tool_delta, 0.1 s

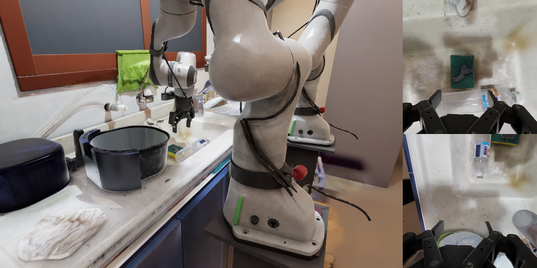R 121 222 1171, 8 99 12, -86 1 51, 81. L -97 361 1015, -10 99 9, 64 -1 77, 88. Camera 384, 0 35 94, 100 1 0

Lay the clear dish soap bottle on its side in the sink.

R500500500500500500501 L479494465502498498500
